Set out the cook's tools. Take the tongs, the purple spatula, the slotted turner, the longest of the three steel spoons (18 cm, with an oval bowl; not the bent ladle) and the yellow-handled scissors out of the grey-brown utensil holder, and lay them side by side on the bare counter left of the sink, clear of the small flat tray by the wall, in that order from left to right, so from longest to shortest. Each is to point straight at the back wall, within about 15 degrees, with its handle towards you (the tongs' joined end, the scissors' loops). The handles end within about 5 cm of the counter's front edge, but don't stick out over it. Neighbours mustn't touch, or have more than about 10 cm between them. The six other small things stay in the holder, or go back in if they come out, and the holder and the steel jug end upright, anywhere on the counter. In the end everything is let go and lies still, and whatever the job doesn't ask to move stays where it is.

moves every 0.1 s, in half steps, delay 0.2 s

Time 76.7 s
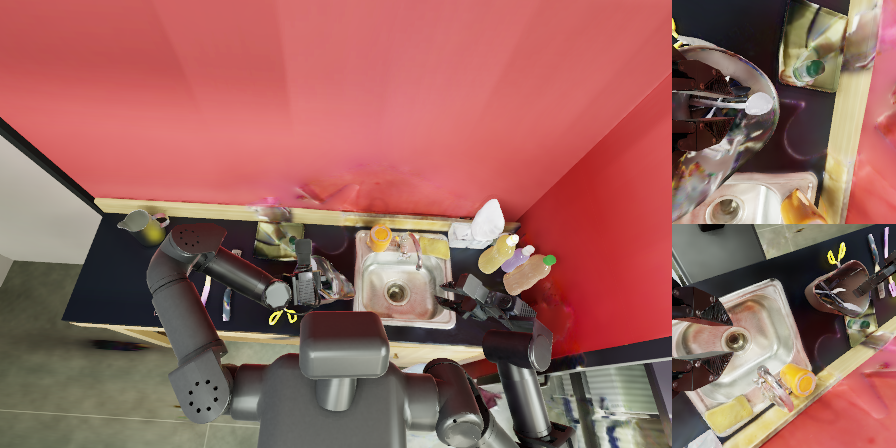C563 R583762325457582539550485585030e613732220 L484792348504591542600493506024e412686323

L495516496
L495516496502502499500
L496512495502504499500
L494514495
L496512498502502499500
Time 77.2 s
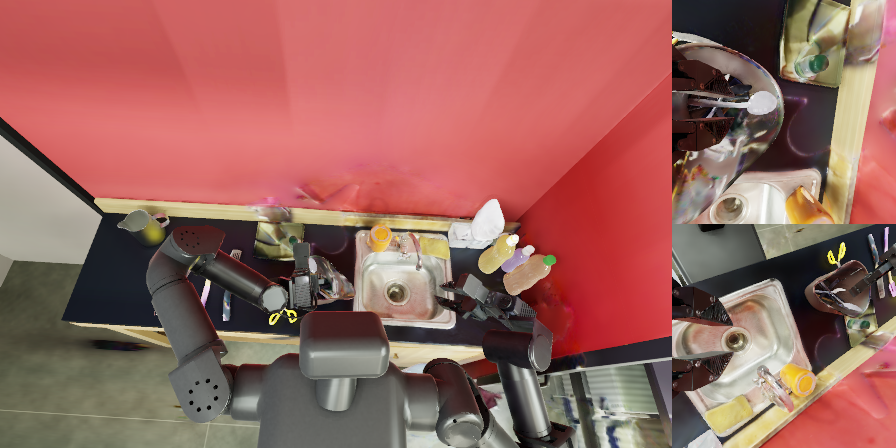C563 R583762325457582539550485585030e613732220 L483795347508590543600490502024e411688323

L498512497502504499500
L495512496
L495512496502502499500
L495512496
L494514495500502500500
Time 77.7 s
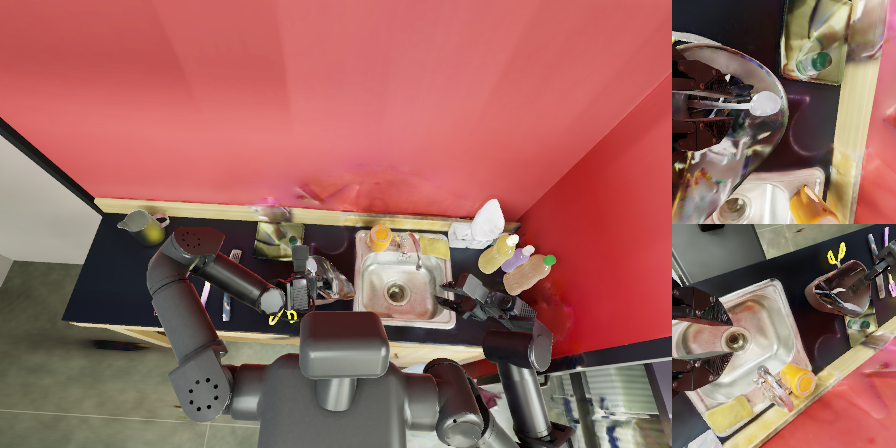C563 R583762325457582539550485585030e613732220 L483798347510589544599489499024e411689322

L496512498502504499500
L496512498
L496508498
hold
hold
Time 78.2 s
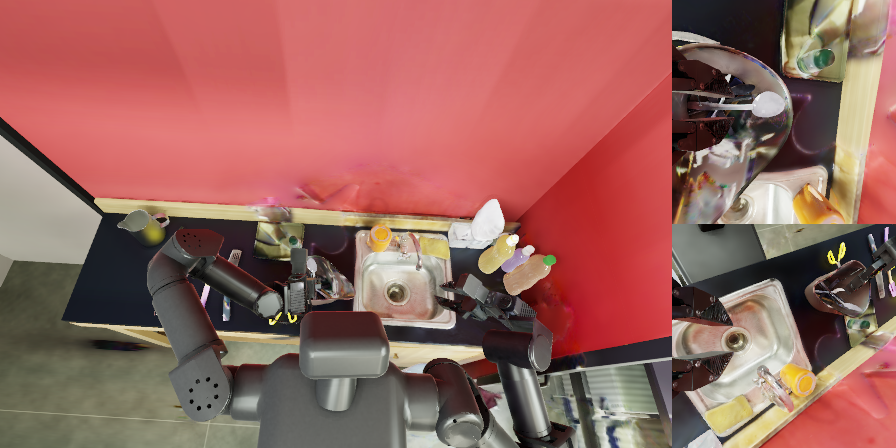C563 R583762325457582539550485585030e613732220 L482800346512589545599488497024e410691322

hold
L501512504
L502520509
L503522510
L503522510500500503500
L503524510
L504524509
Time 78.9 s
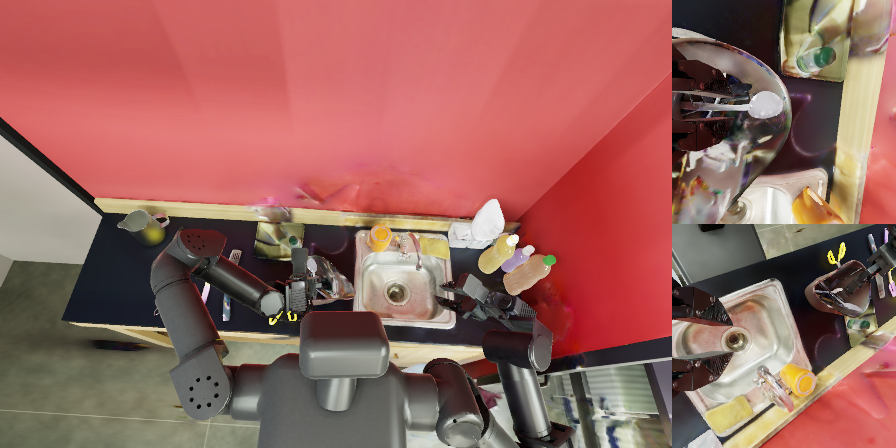C563 R583762325457582539550485585030e613732220 L483803348512588545599488497024e412693323

L503524508
L503524508
L502524509
L502524509
L504524509
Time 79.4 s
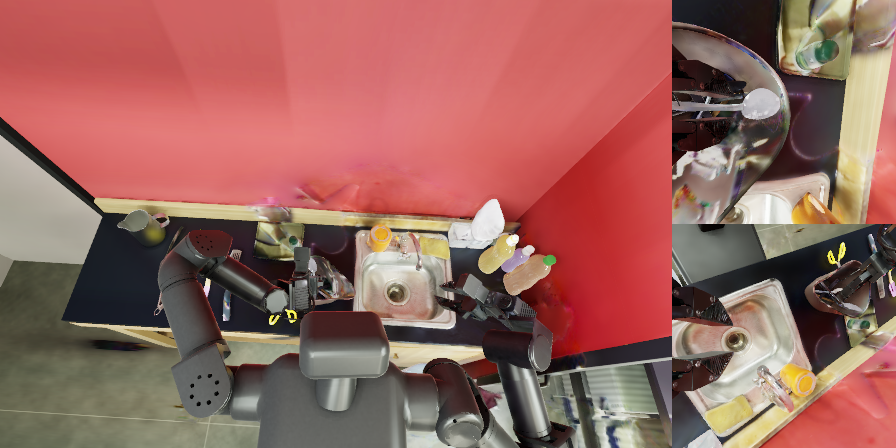C563 R583762325457582539550485585030e613732220 L483809351511589545599489497024e415696324

L503524508
L502514503501500502476
L500506500501500502476
L502502499500502500485
L499502498498500501492
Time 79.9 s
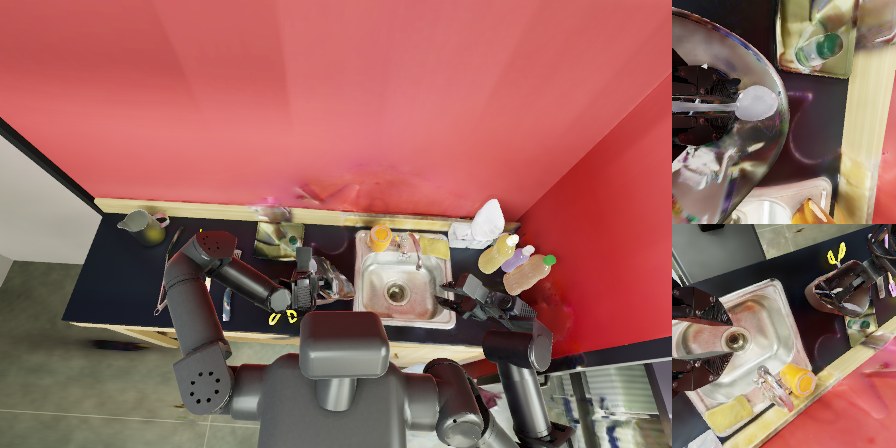C563 R583762325457582539550485585030e613732220 L484813353511588546599490497013e417699325

L497502500498500501492
L499502498500500500492
L500470497
L504438495
L507410500
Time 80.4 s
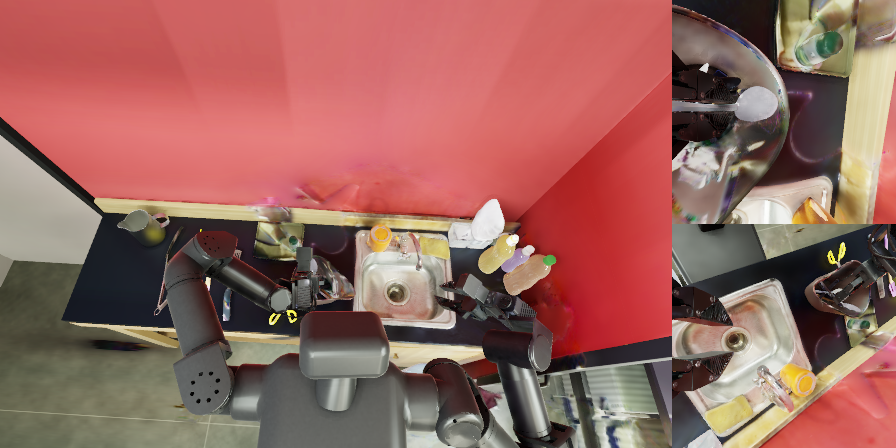C563 R583762325457582539550485585030e613732220 L484813353510589545599490497009e417697324

L510396503
L508388507
L507386510
L506384511
L503384510
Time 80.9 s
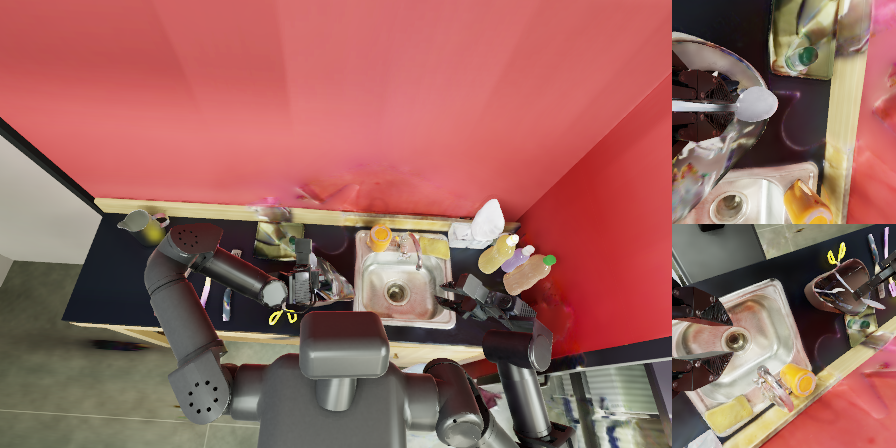C563 R583762325457582539550485585030e613732220 L485791351510589544599490497009e410684321

L489390518493506498491
L475400527483512498491
L463402548482512496491
L457412550481514494491
L472444539492506496491
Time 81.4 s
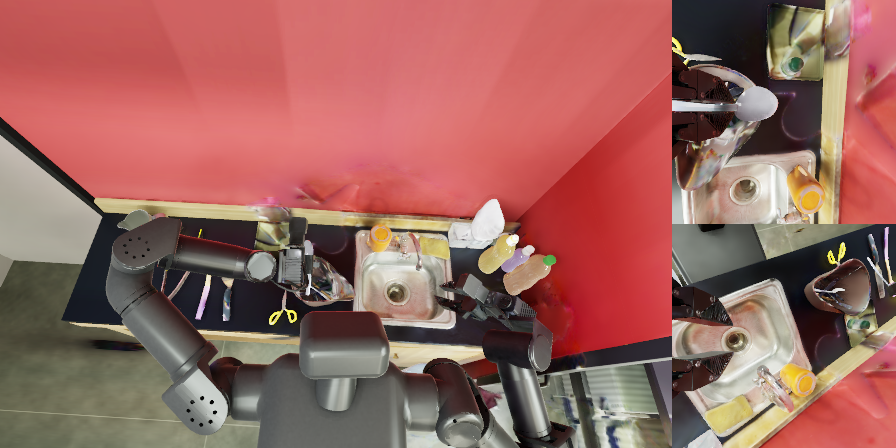C563 R583762325457582539550485585030e613732220 L481768351513594532599490491009e400668312

L489474526
L501494502
hold
hold
hold
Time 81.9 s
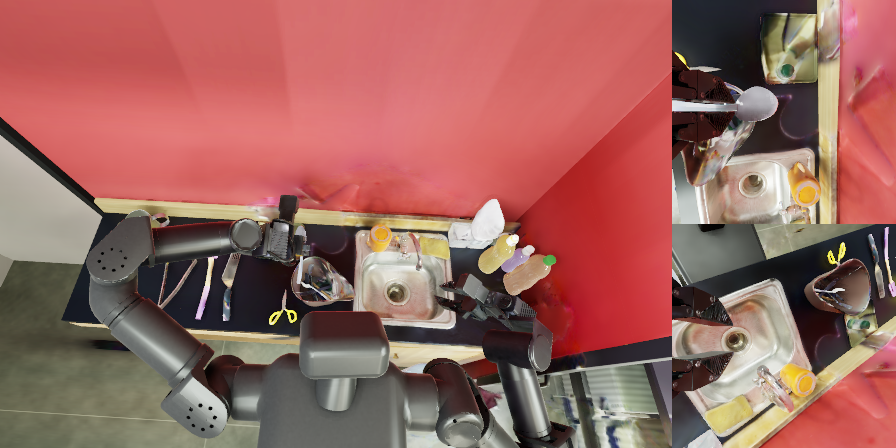C563 R583762325457582539550485585030e613732220 L477759357516595526598487488009e396664306

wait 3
L497508502497500500491e502504503
L488526511493500500491e501518512
L474556519488500501492e502538519
L457588520484500502491e501558524
L437616510475498504491e499574526
L416640496469496506491e500586523
L397656477466494508492e499594516
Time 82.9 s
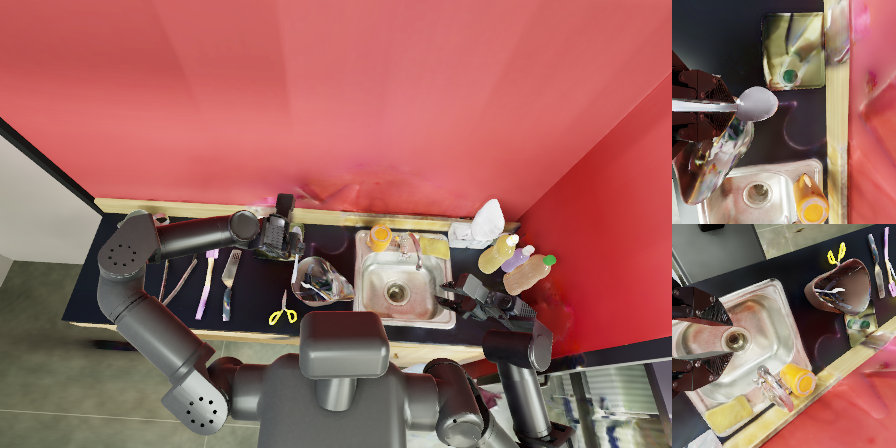C563 R583762325457582539550485585030e613732220 L470771360515597517598487487009e396671309

L383660451463494511492e498596507
L376654426464494512491e497592500
L380638411464492512492e497584492
L390614405466492511492e497572490
L414584420473494511492e500556490
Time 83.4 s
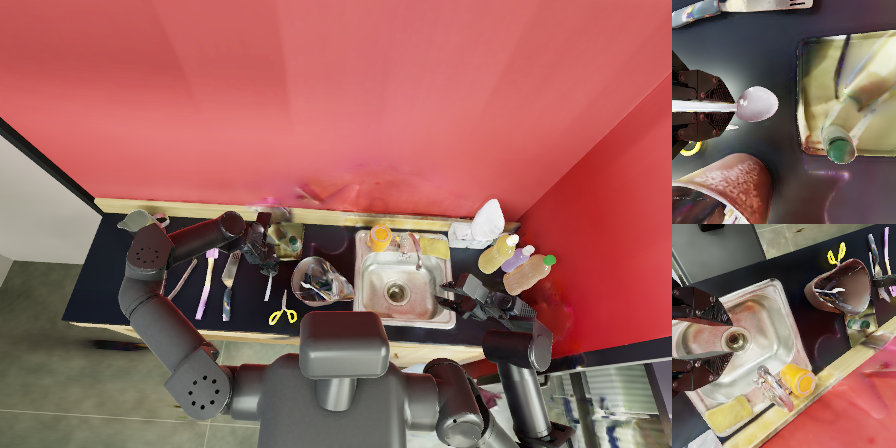C563 R583762325457582539550485585030e613732220 L443807351506599489599493493009e396692312

L446550445483496508491e500534493
L479522476494498502492e499514496
L495506494
hold
hold
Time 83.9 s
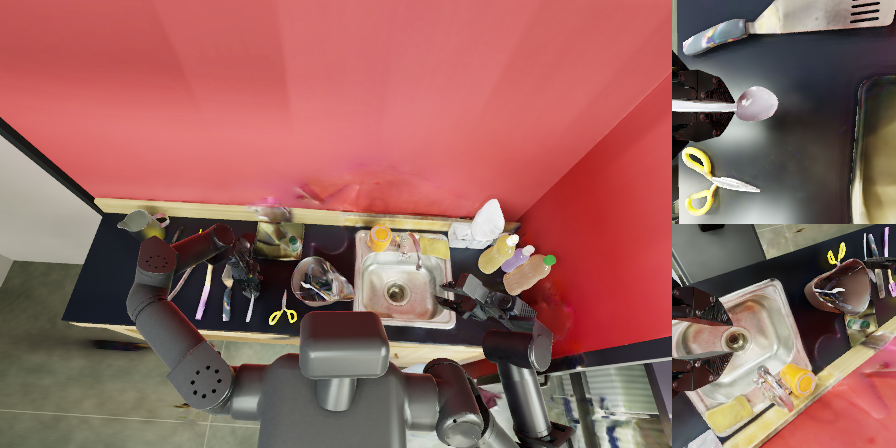C563 R583762325457582539550485585030e613732220 L428821337502596473600498497009e396702310

hold
L500512500
L500520500
L500524497498500501492
L500524497
L499516498498500501517
L499508498498500501517
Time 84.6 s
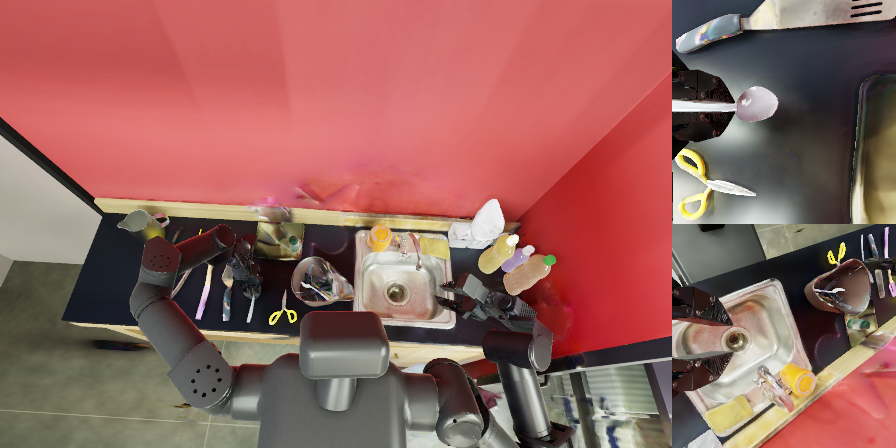C563 R583762325457582539550485585030e613732220 L428824337502596473600498497009e397703311

L500502500498500501514
L500502497498500501506
hold
hold
hold
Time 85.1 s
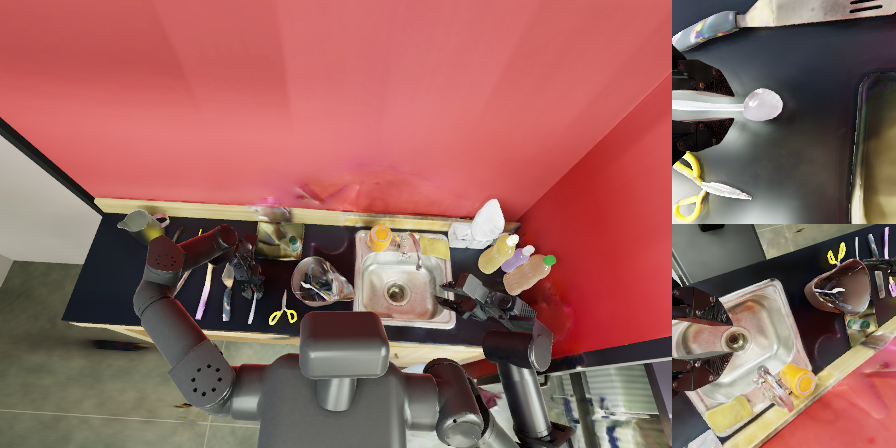C563 R583762325457582539550485585030e613732220 L428825337501596473600498497025e398704312

hold
L499458508
L498418517
L500390523503500498521
L502382516503500498521
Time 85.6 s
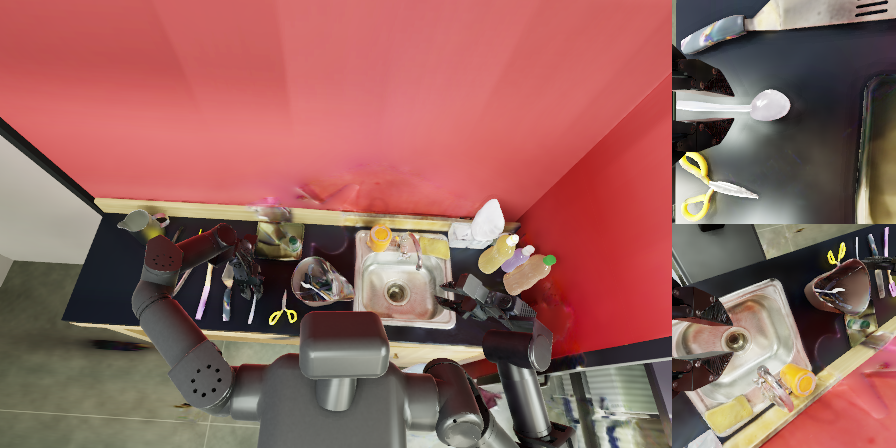C563 R583762325457582539550485585030e613732220 L428821337500596471600499497025e397702311

L500378510503500498540
L500378510504500499534
L500380510504500499540
L500380510503500498538
L497428510503500500526
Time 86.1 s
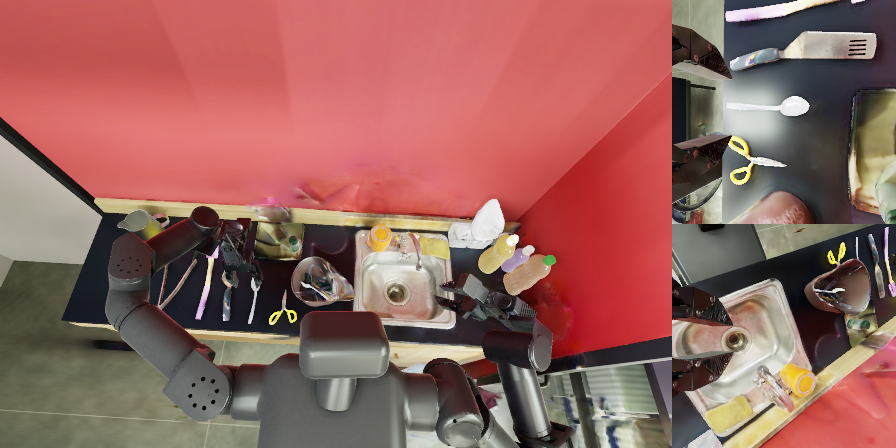C563 R583762325457582539550485585030e613732220 L428792338501596471600498497071e389690305

L497476510503500500514
hold
hold
hold
hold
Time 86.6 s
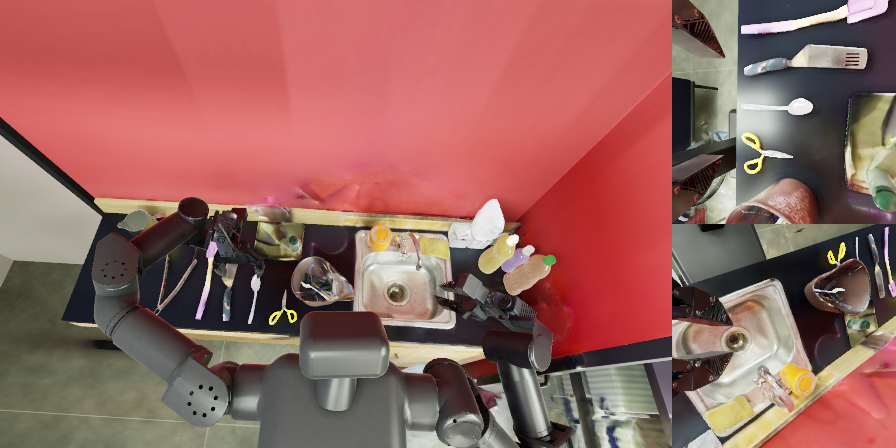C563 R583762325457582539550485585030e613732220 L428780339501596472600498498103e387684303

hold
hold
hold
hold
hold
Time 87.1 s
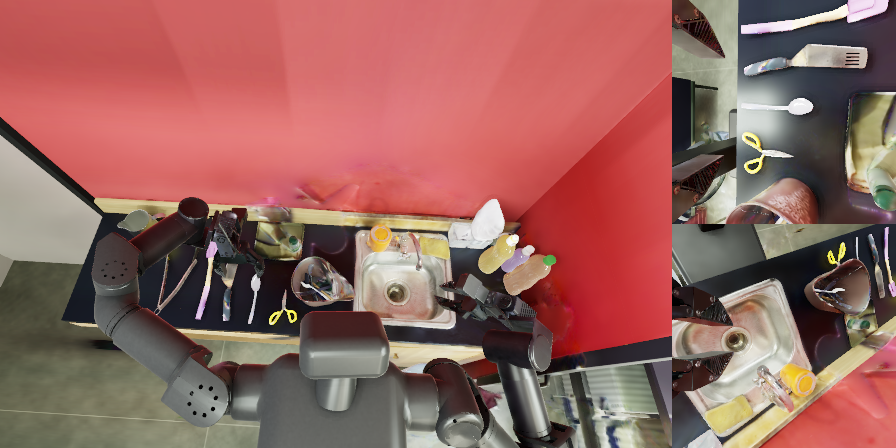C563 R583762325457582539550485585030e613732220 L428780339501596472600498497103e387684303

hold
hold
hold
hold
hold
